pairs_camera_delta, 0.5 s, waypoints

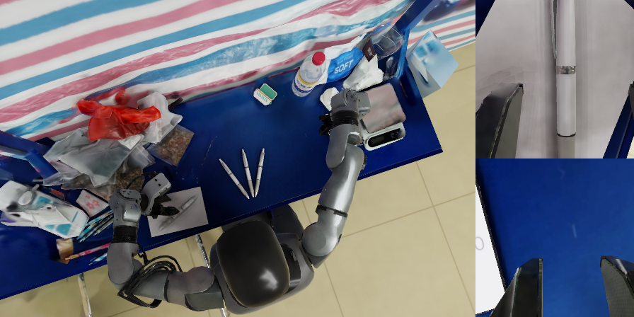R 250 -76 1097, -23 32 92, -96 6 -26, 24. L -188 135 1120, 62 17 76, 55 60 -58, 45. Camera 1182, 0 -11 -99

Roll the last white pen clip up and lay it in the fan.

R: position x=+0 y=+0 z=+0 grip=+1 | L: position x=-5 y=+4 z=-2 rotation rx=-3.7 ry=-3.8 rz=+0.6 grip=-1
